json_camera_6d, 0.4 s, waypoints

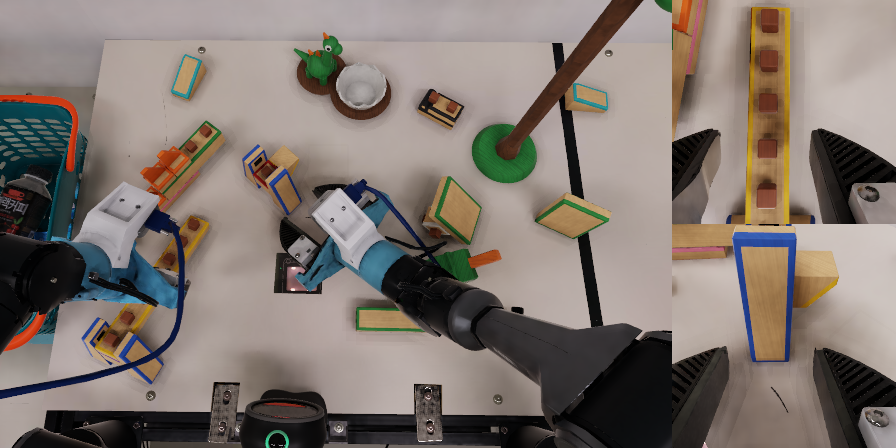R -44 -19 686, -62 -42 66, 68 -70 20, 54. L -245 66 628, 7 10 99, 92 37 -11, 58. Camera 690, 0 -28 -96
{"right": {"position": [-0.044, -0.019, 0.686], "rotation": [-0.382, -0.572, -0.726, 0.682, -0.705, 0.196], "gripper": 0.054}, "left": {"position": [-0.245, 0.066, 0.628], "rotation": [0.379, -0.923, 0.066, 0.922, 0.371, -0.107], "gripper": 0.058}}

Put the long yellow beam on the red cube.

{"right": {"position": [-0.067, -0.033, 0.700], "rotation": [-0.372, -0.563, -0.738, 0.680, -0.706, 0.196], "gripper": 0.054}, "left": {"position": [-0.241, 0.068, 0.659], "rotation": [0.387, -0.920, 0.061, 0.919, 0.380, -0.109], "gripper": 0.057}}
